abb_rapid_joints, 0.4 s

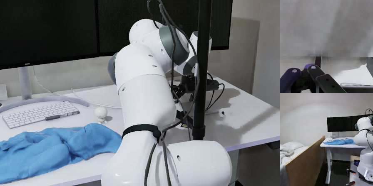R joints -76 51 -41 -78 57 129 -57, 789 -178 10, 37 10 -92, -26 97 0, 66. Camera -534 81 567, 93 -5 -36, -5 -100 0
MoveAbsJ [-76.0,51.0,-41.5,-77.8,56.6,129.4,-57.4], vmax, fine, tool0;
g_MoveTo 65.8;

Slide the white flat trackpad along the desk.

MoveAbsJ [-75.9,49.6,-42.2,-79.6,53.4,125.9,-59.9], vmax, fine, tool0;
g_MoveTo 65.7;
